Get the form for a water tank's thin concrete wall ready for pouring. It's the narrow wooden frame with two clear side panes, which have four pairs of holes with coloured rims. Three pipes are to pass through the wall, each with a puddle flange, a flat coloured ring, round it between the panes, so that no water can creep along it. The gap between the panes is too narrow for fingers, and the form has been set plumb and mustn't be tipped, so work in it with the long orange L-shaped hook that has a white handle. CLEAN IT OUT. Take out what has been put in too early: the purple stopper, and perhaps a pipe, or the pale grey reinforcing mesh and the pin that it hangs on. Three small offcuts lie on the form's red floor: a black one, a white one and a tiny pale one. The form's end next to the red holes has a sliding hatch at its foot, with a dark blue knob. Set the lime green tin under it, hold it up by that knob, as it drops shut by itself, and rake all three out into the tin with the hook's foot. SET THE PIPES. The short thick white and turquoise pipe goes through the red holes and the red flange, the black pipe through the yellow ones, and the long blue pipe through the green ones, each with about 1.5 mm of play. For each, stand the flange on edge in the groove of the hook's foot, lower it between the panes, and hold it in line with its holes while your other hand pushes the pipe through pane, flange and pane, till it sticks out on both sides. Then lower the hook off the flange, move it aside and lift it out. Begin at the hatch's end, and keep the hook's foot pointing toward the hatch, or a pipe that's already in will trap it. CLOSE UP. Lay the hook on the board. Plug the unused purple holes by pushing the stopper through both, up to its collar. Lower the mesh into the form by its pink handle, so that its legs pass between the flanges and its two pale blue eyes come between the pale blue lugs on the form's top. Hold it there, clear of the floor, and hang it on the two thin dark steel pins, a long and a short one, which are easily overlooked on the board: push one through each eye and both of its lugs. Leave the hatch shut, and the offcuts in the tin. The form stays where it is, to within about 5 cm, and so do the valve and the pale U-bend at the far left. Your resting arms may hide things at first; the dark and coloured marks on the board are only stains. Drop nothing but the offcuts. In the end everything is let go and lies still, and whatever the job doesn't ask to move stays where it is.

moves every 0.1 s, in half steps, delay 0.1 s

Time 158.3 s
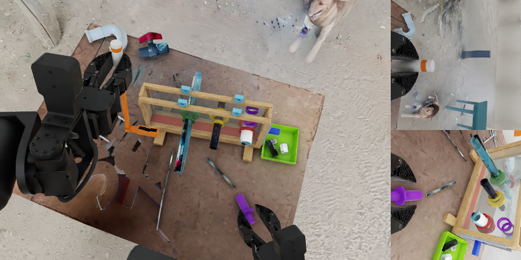C567 R531699282471558576594502535033e604618182 L463629338517537591598499482018e372618256

R506514488 L477562489469500507490
R501506494 L481566490469500507490
R501506494 L481568490469498507490
R501506494 L484566493469498507490
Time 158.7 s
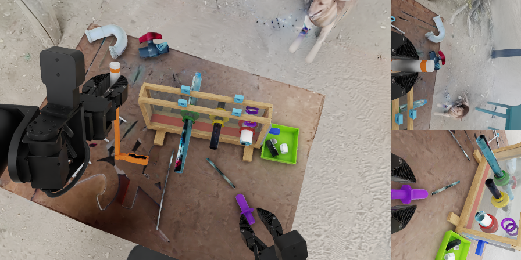C567 R532701281471558576594501535033e604617181 L459642335515558580598500482018e370613258

R501506496 L486570493469500507490
R501504496 L487568495471500507490
L488570493471500507490
L488570493471500507490e508482533
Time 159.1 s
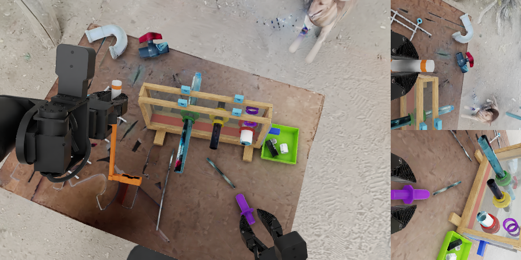C567 R532701280471559576594501535033e604617181 L456656333512575565598501482018e371611263

L488570493469500507490e510486535
L487570495469500507490
L488570494469500507490
L488570494469498507490
